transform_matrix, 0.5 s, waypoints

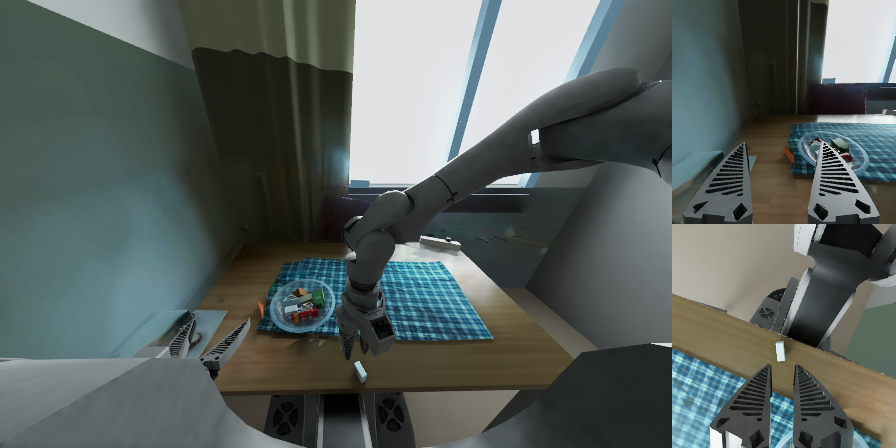R 43 -37 71, 0 1 -100, -35 94 1, 38. L 58 291 165, 97 0 -24, 0 -100 0, 118. Base. Camera -243 25 587, 89 -3 -45, -3 -100 1
right matrix: -0.937 -0.348 0.005 0.043 -0.348 0.937 0.010 -0.037 -0.008 0.008 -1.000 0.071; gripper: 0.038
left matrix: 0.237 -0.001 0.971 0.058 0.002 -1.000 -0.002 0.291 0.971 0.003 -0.237 0.165; gripper: 0.118
base: 0.000 0.000 0.000

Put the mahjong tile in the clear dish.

right matrix: -0.896 -0.444 -0.004 0.024 -0.444 0.896 -0.001 -0.052 0.004 0.001 -1.000 0.054; gripper: 0.039
